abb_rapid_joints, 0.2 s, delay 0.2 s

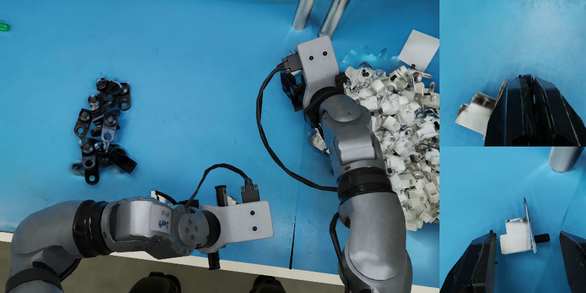R joints -79 -27 76 63 80 22 14, 465 -90 16, 64 35 -68, 47 -88 -1, 42. L joints -59 32 -49 -25 -73 80 17, 216 -40 19, 17 -54 -83, -96 -28 -1, 5. Camera 173 -9 837, 18 3 -98, 15 -99 0
T_ROB_R: MoveAbsJ [-78.7,-26.6,75.5,63.3,79.9,22.0,14.2], vmax, fine, tool0;
T_ROB_R: g_MoveTo 42.2;
T_ROB_L: MoveAbsJ [-58.7,32.3,-48.6,-24.8,-73.0,80.2,16.9], vmax, fine, tool0;
T_ROB_L: g_MoveTo 5.2;

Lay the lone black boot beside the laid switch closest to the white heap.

T_ROB_R: MoveAbsJ [-78.8,-25.6,76.6,66.5,78.3,20.1,18.7], vmax, fine, tool0;
T_ROB_R: g_MoveTo 42.1;
T_ROB_L: MoveAbsJ [-58.5,32.1,-48.7,-24.4,-72.7,79.4,15.9], vmax, fine, tool0;
T_ROB_L: g_MoveTo 0.0;
